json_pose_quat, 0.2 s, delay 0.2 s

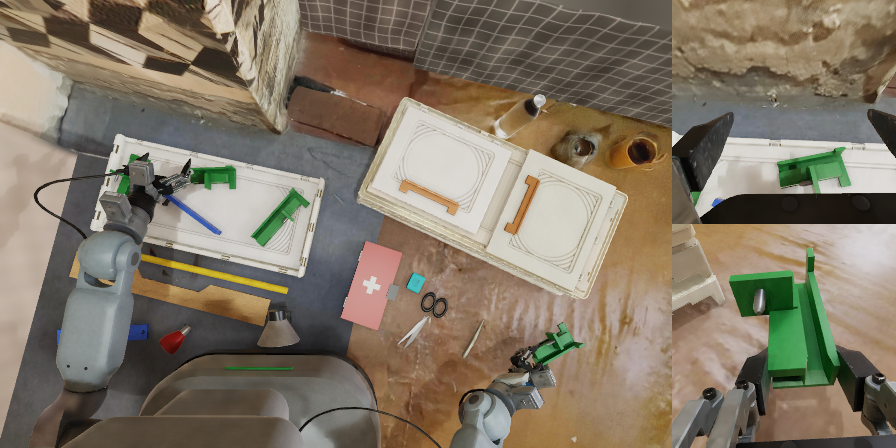R 37 -738 84, 30 -74 -60, -91 -42 5, 45. L 548 219 253, 82 -10 -57, -14 -99 -3, 101. Camera 303 -199 1137, 9 2 -100, 0 -100 -2
{"right": {"position": [0.037, -0.738, 0.084], "rotation": [0.261, 0.759, -0.474, 0.363], "gripper": 0.045}, "left": {"position": [0.548, 0.219, 0.253], "rotation": [0.019, 0.882, -0.071, 0.465], "gripper": 0.101}}

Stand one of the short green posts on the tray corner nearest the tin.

{"right": {"position": [0.018, -0.700, 0.103], "rotation": [0.248, 0.785, -0.457, 0.337], "gripper": 0.000}}
